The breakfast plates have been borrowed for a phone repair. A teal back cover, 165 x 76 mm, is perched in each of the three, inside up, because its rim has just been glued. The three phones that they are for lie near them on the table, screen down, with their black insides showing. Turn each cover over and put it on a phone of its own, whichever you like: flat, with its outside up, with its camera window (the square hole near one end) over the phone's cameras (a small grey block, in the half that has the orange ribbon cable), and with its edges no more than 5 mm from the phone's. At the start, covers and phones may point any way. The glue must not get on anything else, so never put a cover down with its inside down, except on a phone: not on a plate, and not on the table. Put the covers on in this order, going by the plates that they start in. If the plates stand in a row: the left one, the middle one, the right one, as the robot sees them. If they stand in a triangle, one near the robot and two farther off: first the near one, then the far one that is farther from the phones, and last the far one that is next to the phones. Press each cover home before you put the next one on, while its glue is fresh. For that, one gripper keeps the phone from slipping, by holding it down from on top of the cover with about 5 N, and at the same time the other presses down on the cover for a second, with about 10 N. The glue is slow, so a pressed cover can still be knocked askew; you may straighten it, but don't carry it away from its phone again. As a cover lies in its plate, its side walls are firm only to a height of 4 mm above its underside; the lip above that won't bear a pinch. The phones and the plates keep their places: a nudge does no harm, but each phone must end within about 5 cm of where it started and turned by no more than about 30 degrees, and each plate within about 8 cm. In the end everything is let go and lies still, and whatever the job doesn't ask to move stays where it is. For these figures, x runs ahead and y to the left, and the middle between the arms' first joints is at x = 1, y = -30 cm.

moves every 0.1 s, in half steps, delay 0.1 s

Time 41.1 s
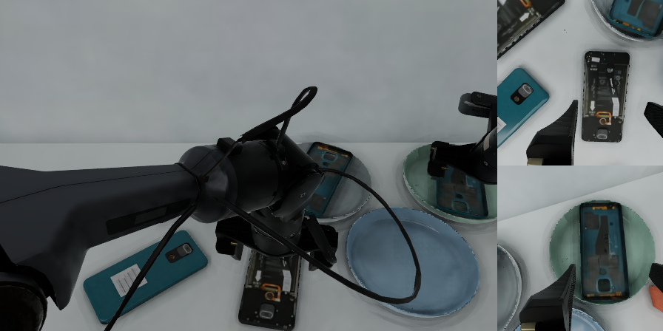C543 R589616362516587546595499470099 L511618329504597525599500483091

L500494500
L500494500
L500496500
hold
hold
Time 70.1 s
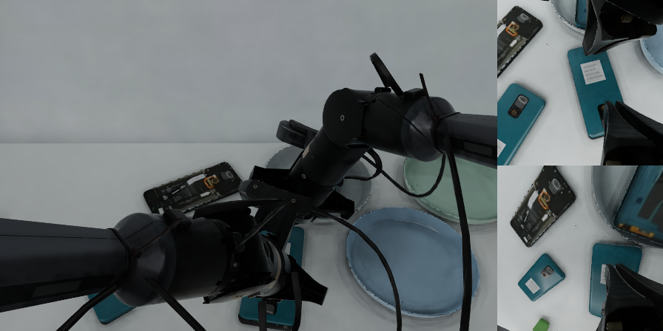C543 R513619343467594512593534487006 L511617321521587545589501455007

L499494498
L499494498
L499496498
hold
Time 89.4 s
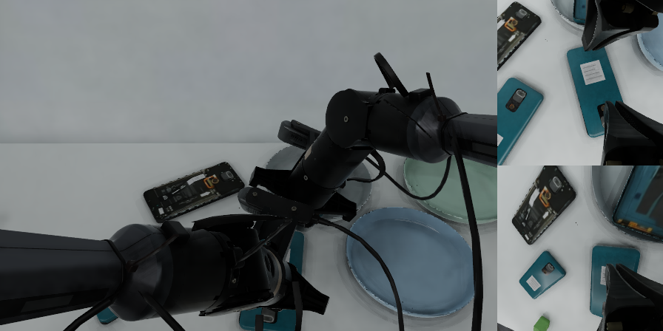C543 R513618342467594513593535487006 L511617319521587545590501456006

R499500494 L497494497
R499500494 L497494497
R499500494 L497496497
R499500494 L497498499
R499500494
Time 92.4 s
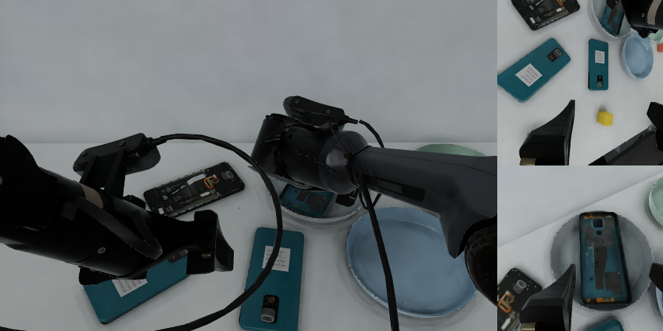C543 R529615363530577556588500453099 L486590308545584531589459483099

R502504505
R502504505
R502502504
R500502504
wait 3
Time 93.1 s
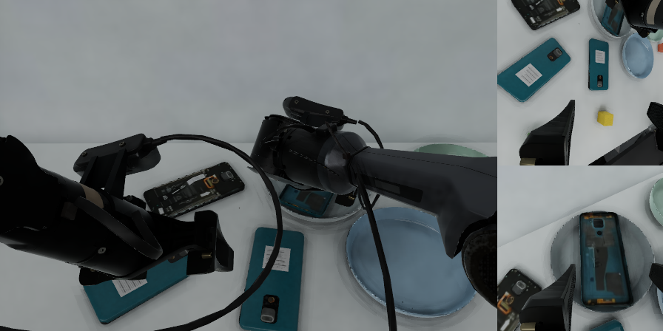C543 R529615364531577556588499453099 L486591308545584530590459483099

hold
R505520515500498500496
R506540528500494500500
R504548524
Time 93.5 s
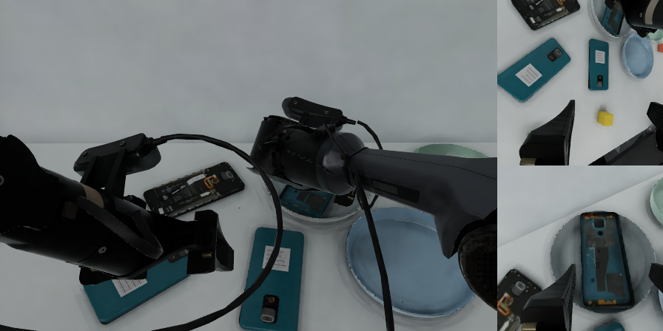C543 R529617364531577556588499453097 L486591308545584530589459483099

R504546518
R500532511
R500522504
R501516502
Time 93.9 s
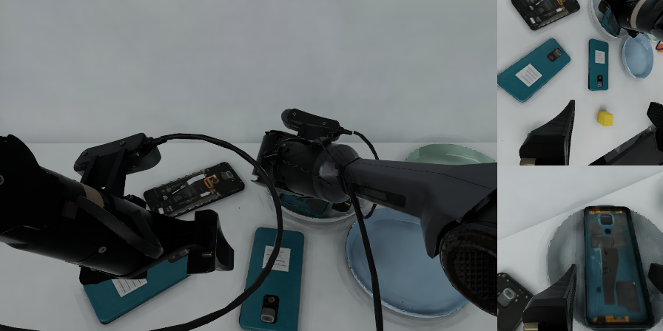C543 R529623367530576557589499455096 L486591308545584531589459483099

R503512501
R504510500
R503508501
R504506500
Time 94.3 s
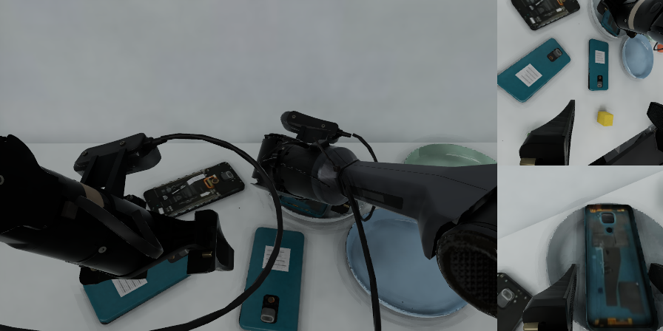C543 R529624367530576557589499455096 L486591308545584531589459483099

R504506500
R503506501
R504506500
R504506500
R503506501
R503506501
R503506501
R503506501
R504508500 L498502505497496497500
R504508500 L496502511493494494500
R504508500500500500472 L488500527486486482500
R502506499500500500472 L485498540478482475500
R502504499500500500485 L480494550474478466500
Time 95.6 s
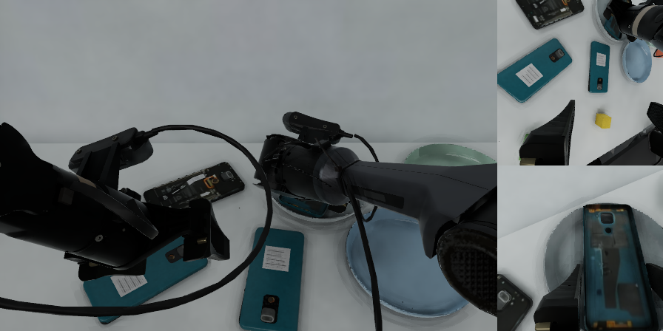C543 R529624367530576557589499455080 L485591312547583529588453490099

R504504498500500500492 L482492554473478464500
R504504498500500500492 L483490556474478461500
R504504498500500500492 L484488557473478459500
R503496497 L483486556475478458500
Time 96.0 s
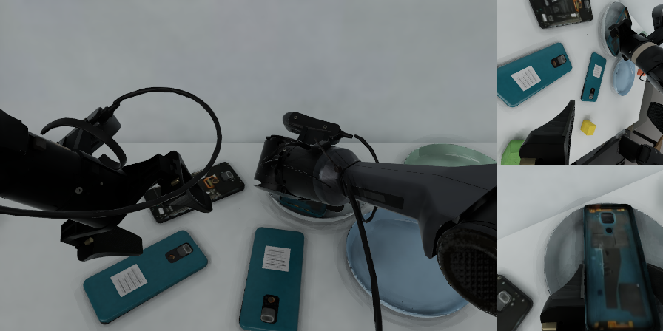C543 R529624367530576558589500455076 L481590322559576526577437511099

R502486495 L483486556473478459500
R487456490495502513490 L483486556473478459500
R473428488494504527490 L481486556473476459500
R448408481490508548490 L481486556473476457500
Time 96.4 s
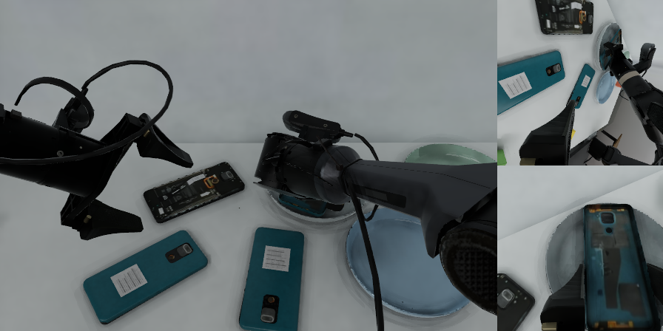C543 R528622367528578557589502455076 L477589333571566526558425530099

R430402480489510564490 L481486556471476458500
R417410475485510574490 L481484556471476458500
R412418473484510577490 L481484556471476458500
R409420472484510577490 L481484556473476457500
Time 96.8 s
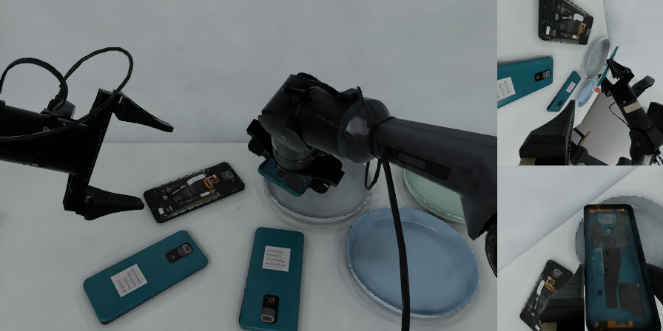C543 R518609364505587550581526448076 L472588343580553529535420549099

R406418474487508580490 L481484556473476457500
R404412476488508582490 L488484553473478459500
R403410477488510582490 L494482551474480461500
R404412476487510580490 L506482539479484468500
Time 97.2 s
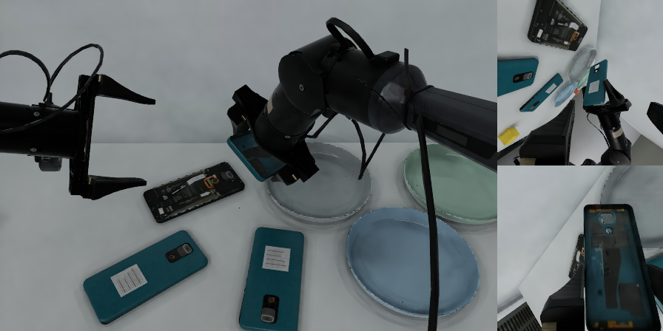C543 R504598359471586542561551439076 L469587354585540534510424564099

R406414474487510580490 L515484530484488474500
R415420476488510573490 L520486520489492479500
R426424480490508568490 L520488515491494484500
R442434486493508553490 L521490508493498488500
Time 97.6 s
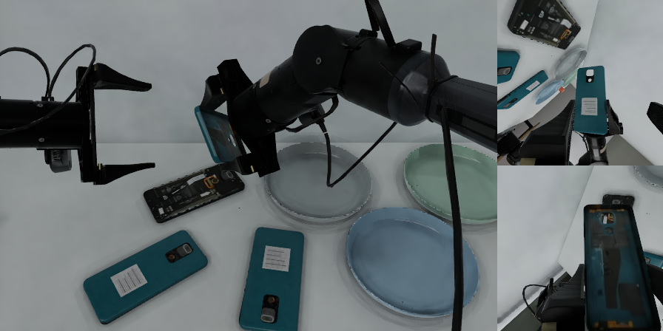C543 R490588355442572539533564431076 L469585359587532539494429571099

R454442490496508545490 L518492505494498492500
R468454492498506531490 L512494501
R478462494500504524490 L508496499
R485470496502502514490 L506496499
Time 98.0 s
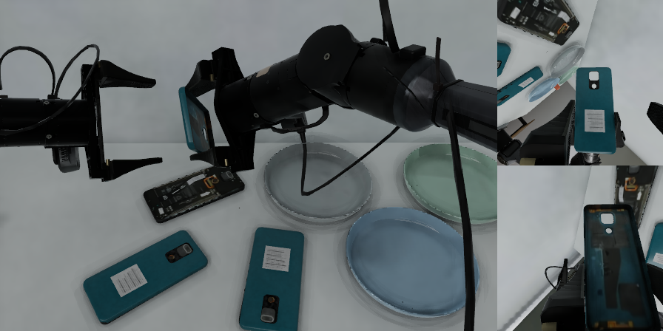C543 R483582354430560539516567427076 L471585360587529539491431572099

R490474498502502510490 L508496499
R494478496502502505490 L508498499
R495480498 L508498499
R495480498 L506496499
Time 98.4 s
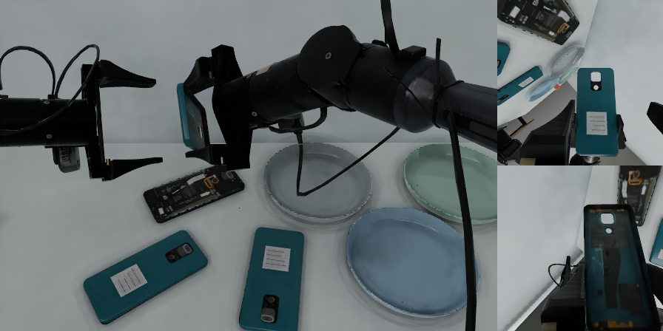C543 R482581354428558539514567427076 L471585361587529539490432572099

R495480498 L505498498
R495480498 L505498498
R495480498 L505498498
R495480498 L505498498
R497482497 L505498498
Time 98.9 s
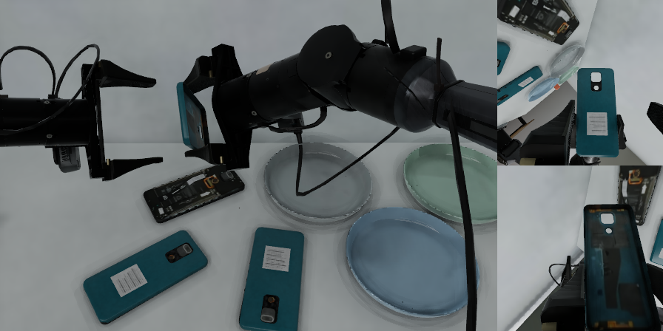C543 R482580354428557539513567427076 L471585361587529539490432572099

R497488497 L505498498
R497494499 L504498498
hold
hold
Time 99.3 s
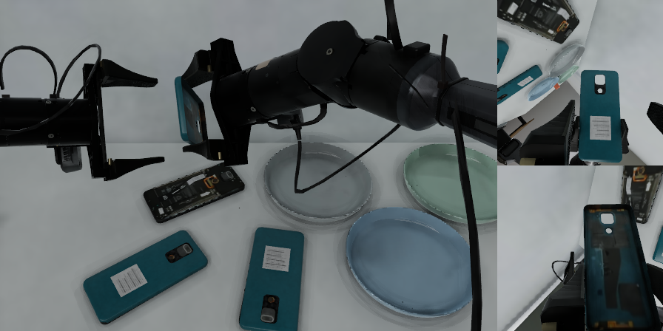C543 R482579354428556540512568428076 L472584360587529539490432572099

hold
L538500501500500496496
L572502501502500490500
L574502500502500490500
L556504499
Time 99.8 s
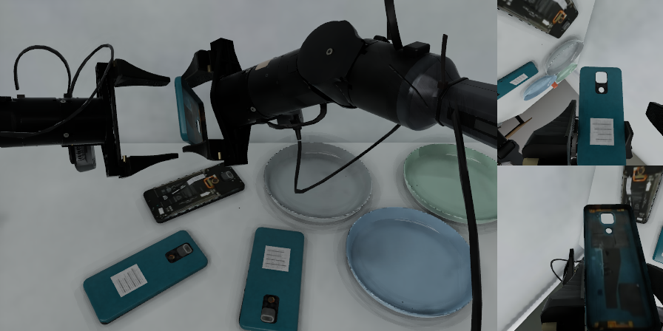C543 R482579354428556540512568428076 L478584361588526539488432572096

L529506501
L512508501
L503508501
L500508500
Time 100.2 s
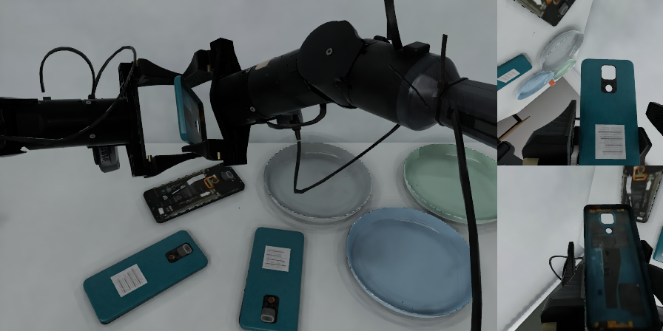C543 R482578354427556540512568428076 L484583361589524540486432572096

L501508497
L501508497
L501508497
L499508498
L499508498
L499506498
L499506498
L499506498
L500506500
L500506500
L500506500
L500504500
L499504498
L499504498
L500504500
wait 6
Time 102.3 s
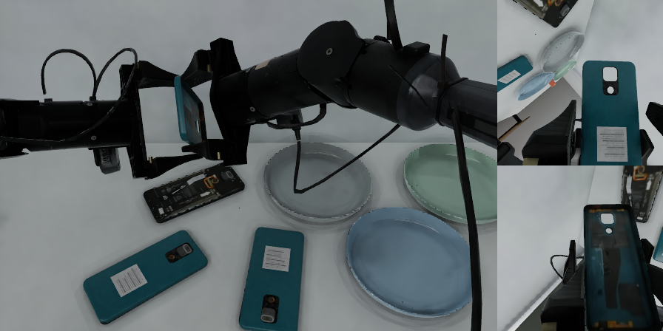C543 R482578354427556540512568428076 L484584361589524540486432572096

hold
L499502498
L499504498
L499504498500500500472
L499502498498500501472
L499502498498500501485
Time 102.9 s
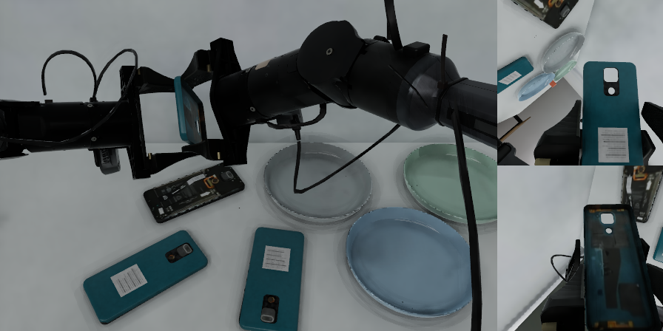C543 R482578354427556540512568428076 L484584361589524539487431572079

L500500500500500500492
L500500500500500500492
L500500500500500500492
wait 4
R502500499500498500524
R502500499500498500524
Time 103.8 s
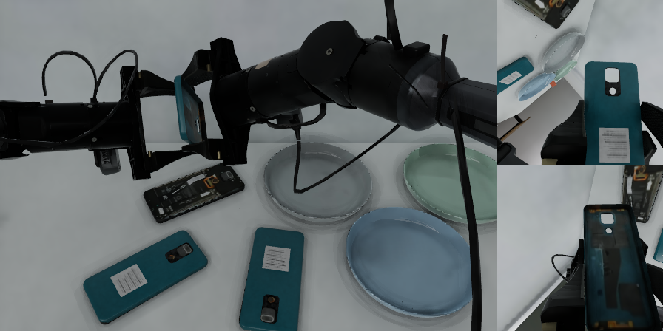C543 R482578354427556541512568428079 L484585361589524539487431572076

R501500497500500500517
R499502498
hold
hold
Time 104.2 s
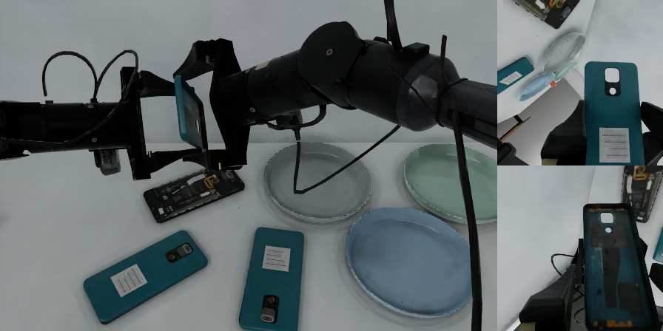C543 R482578354427556540512568428099 L484585361589525539487432572076

hold
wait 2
R507498501 L493502499503502503490
R512498501 L486504497508504508490
R529496502 L477514497520510522490
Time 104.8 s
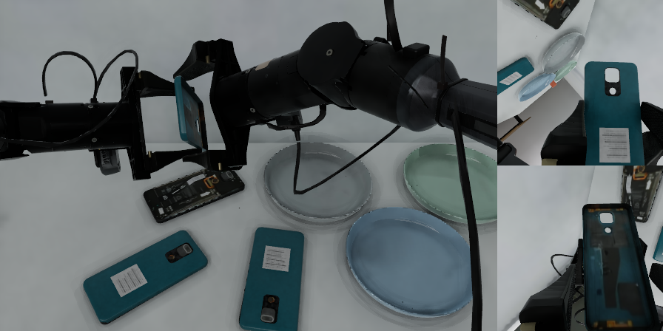C543 R482579354427556540512568427099 L484585361589525539488431571076

R543494503502498499500 L471522493532518534490
R554498509507494495500 L473526494546526545490
R555504511511490491500 L481528497553530551490
R547518512519482483500 L486528497556534554490
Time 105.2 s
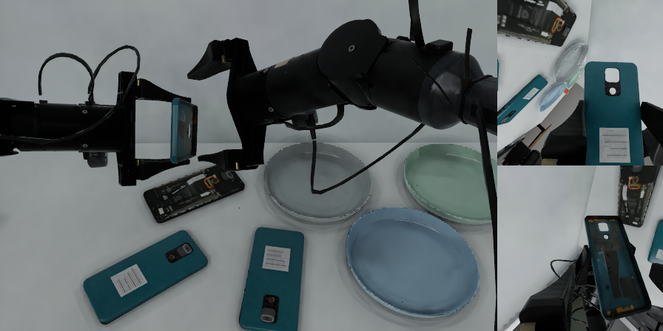C543 R487579354428556540514569429099 L481588359587534535507419559076

R539526514524476476500 L487530499556534554490
R532534514529472472500 L487532501555538555490
R527542517530470469500 L491532500554540553490
R525550517532470464500 L493530499554542553490
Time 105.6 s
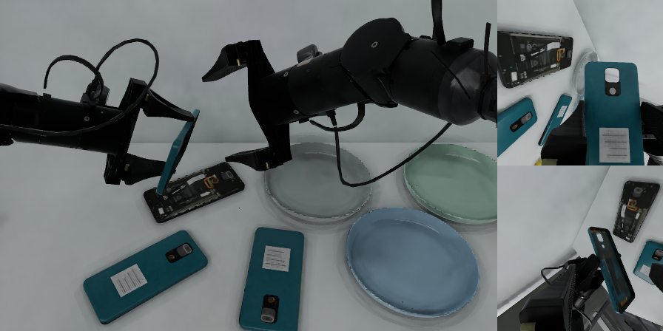C543 R493581356429558540530576442099 L479593359582548531541413528076

R526554519532468464500 L491532500554542553490
R527552521534468463460 L490530502553544551490
R526548526534468463460 L490528502551546552490
R526544526537468464460 L488528503550548550490
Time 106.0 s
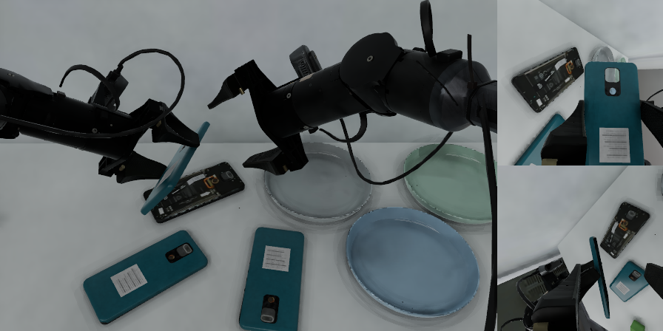C543 R496589358433564538552577462075 L478599358574562527566425492076

R526544526537468464460 L488530503548550551490
R527542527537468464460 L488528503548552549490
R528544529537470464472 L489528505546552550490
R529544531539470463488 L487528506545554548490
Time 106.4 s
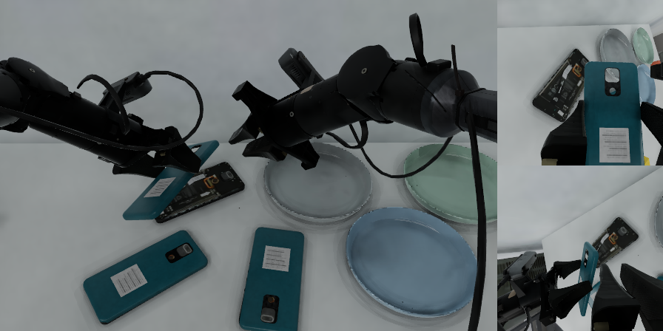C543 R499596361438569538570571486015 L477603357564574523574450455076

R529544531539470465500 L487528506545556548490
R531544530539470463500 L488530507542556545490
R532548528537470464500 L489530509539556544490
R529548527533472466500 L495534518531544537490
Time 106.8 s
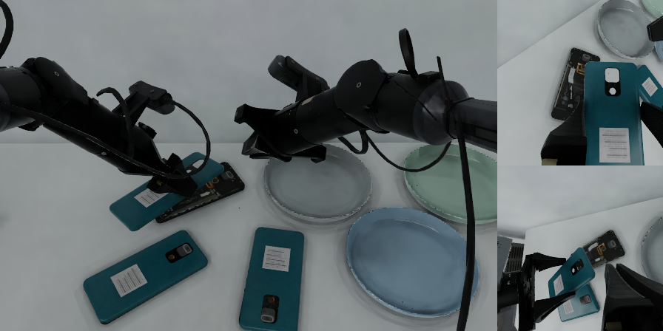C543 R502602364443570542581557513006 L476608356552583522562481424076

R528544523530476469500 L500536524523532527490
R524536520524480474500 L504536529516518517490
R521530517519484479500 L507536530510510509490
R519524513512488484500 L505526526507504506490
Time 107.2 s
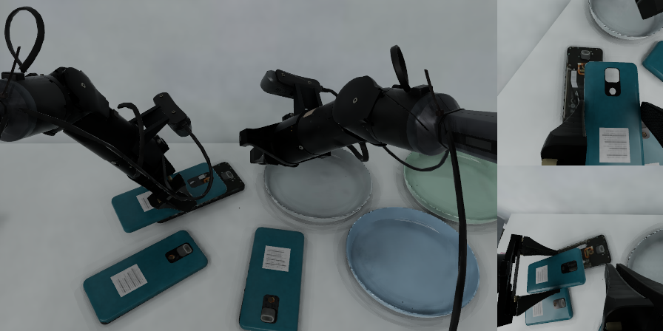C543 R505607367447572546585542532006 L477615358545587521549496413076

R516520512510492489500 L503516523506502504490
R515516509506496493500 L501504517
R512512508504498494500 L500498515
R510510507 L499494513
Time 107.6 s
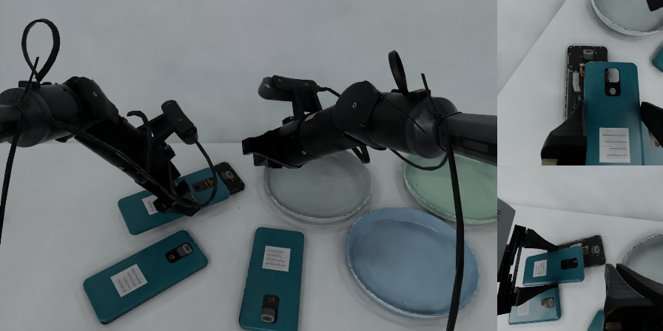C543 R506609368449572547585536539006 L477619359544587521547498412076

R510508507 L499494512
R510508507 L499494512
R510508507 L498496510
R510508507 L496496511
R510508507 L496496511
R510508507 L498496510
R507506506 L498496510
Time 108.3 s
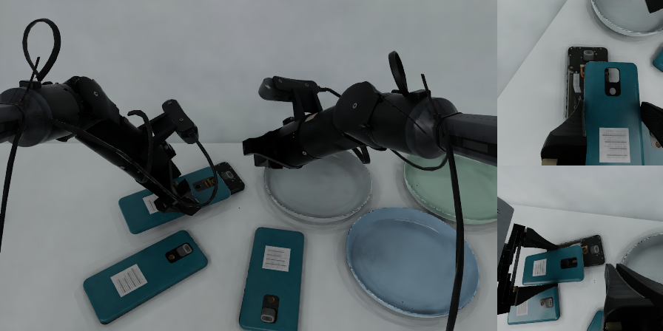C543 R506609368449572547585535539006 L478619360544587522547498412076

R507506506 L496496511
R506504504 L496496511
R506504504 L498496510
R507504506 L498496510
R507504506 L496496511
R507504506 L498496510
R506504504 L498496510
R506504504 L496496511
R504504505 L498496510
R504504505 L498496510
R503504503 L496496511
R503502503 L496496511
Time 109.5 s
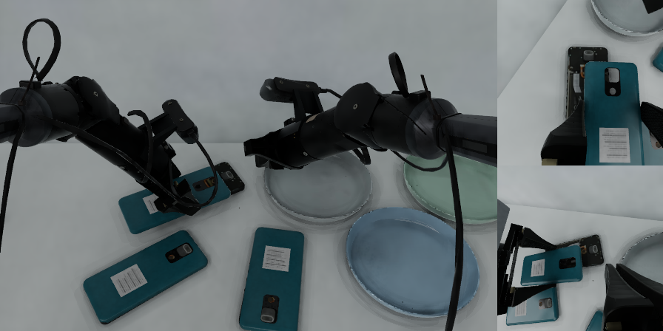C543 R507610368449572547585535538006 L478619360544587522547498412076

R503502503 L498496510
R503500503 L498496510
R503502503 L496496511
R503502503 L498496510
R503502503 L498496510
R503502503 L498496510
R503502503 L496496511
R503502503 L498496510
L497496508
L497496508
L497496508
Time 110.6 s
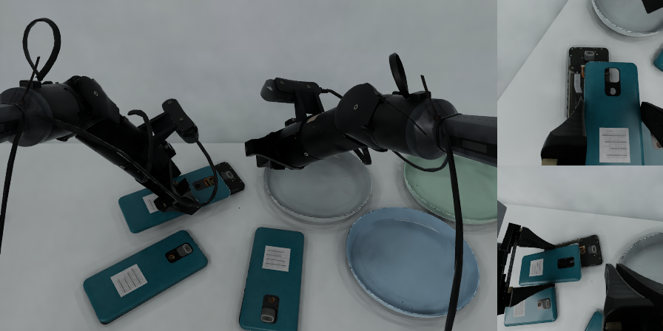C543 R507610368449572547585535538006 L478619360544587522547499412076

L497496508
L499496507
L499498507
L498498505
L498498505
L498498505
L497498503
L503502512
L506506519502498499490
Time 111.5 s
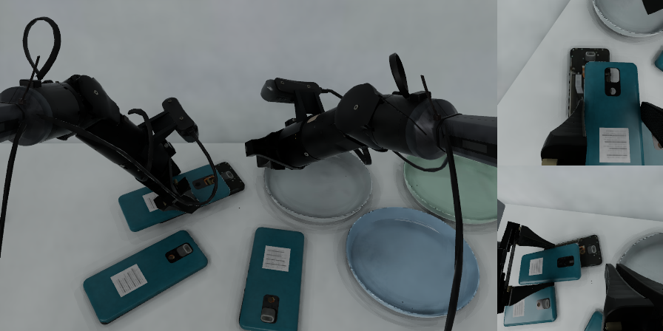C543 R507610368449572547586535538006 L478618361544587523547500412076

L513514534
L517520545500494500490
L518522536
L518522521497498499490
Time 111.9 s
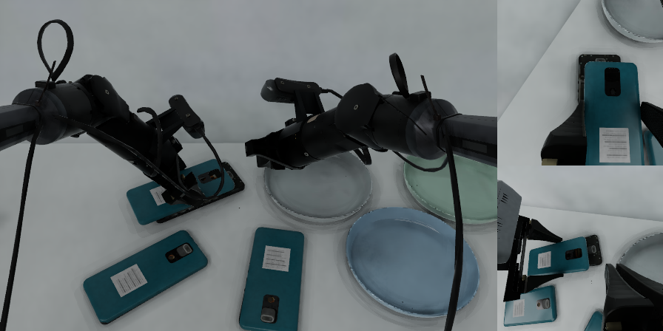C543 R507610368449572547586535538006 L479621367543587525548501412076

L512518508
L509512505
L504504500
L504498498
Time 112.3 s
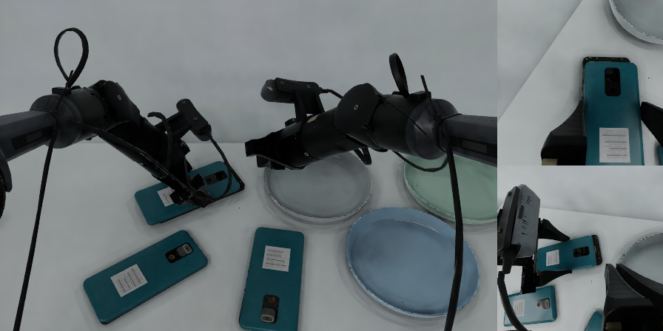C543 R507610368449572547586535538006 L481624369543587524548501412076

L504496498
L504496498
L504496498
L504496498
L504496498
L503498497
hold
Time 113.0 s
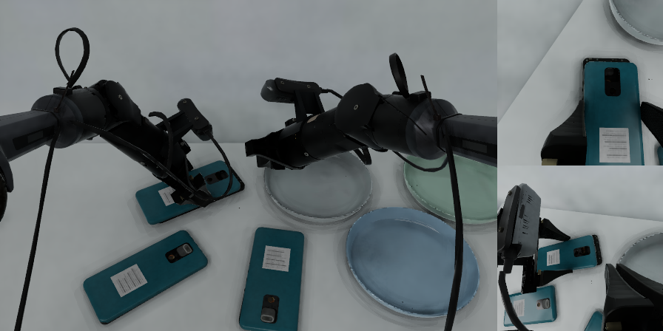C543 R507610368449572547586535538006 L481624369543587525548501412076

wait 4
L506500504
L508500509
L510500513
L509502511
L506504508
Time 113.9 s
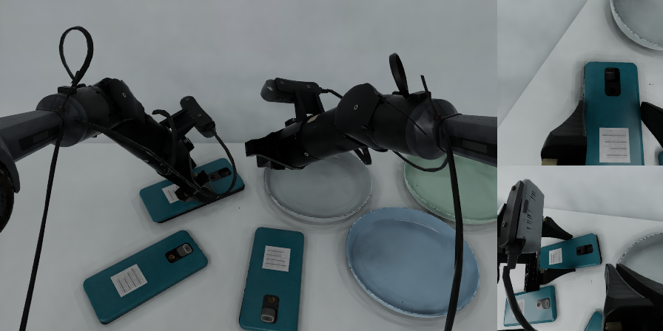C543 R507610368449572547586535538006 L483624370544586525549500413076

L503508507
L500512504
L499516503
L499512503
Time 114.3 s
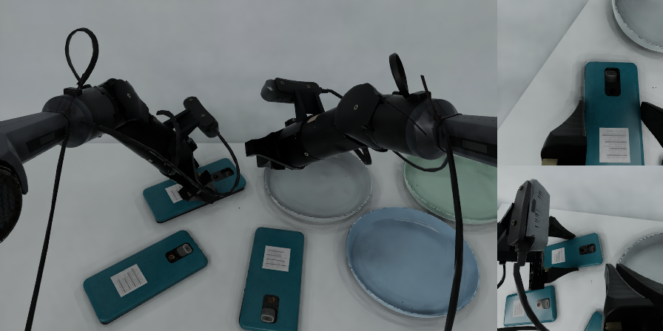C543 R507610368449572547586535538006 L484625371544586524549500413076

L498508501
L498504501
L498504501
L498504501
L498504501
L498504501
L498504501
L498504501
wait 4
L500502500500500500515
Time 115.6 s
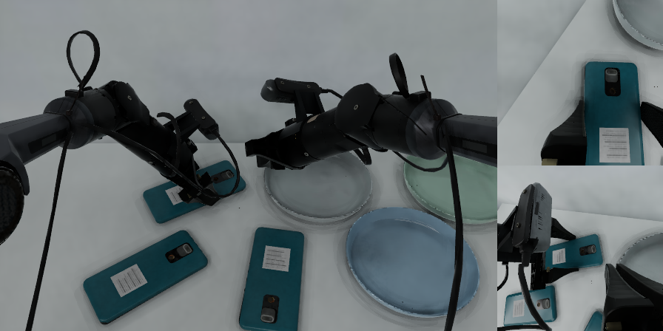C543 R507610368449572547586535538006 L484626371544587524549500413076

L500502500500500500515
L501500502500500500510
L501496502
L501494502
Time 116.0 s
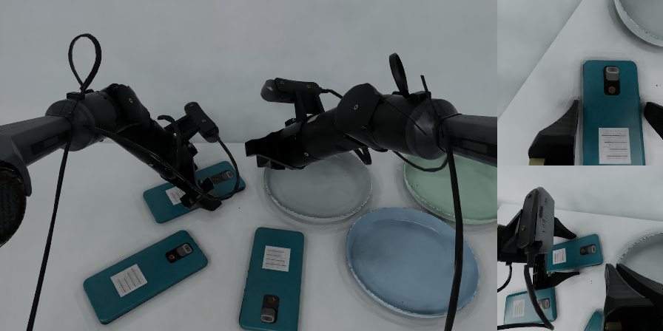C543 R507610368449572547586535538006 L484627371544587523548499412089

L501494502
L501492502
L501492502
L501476502
L501460502
L497454497501500497500
L492452492499500494500
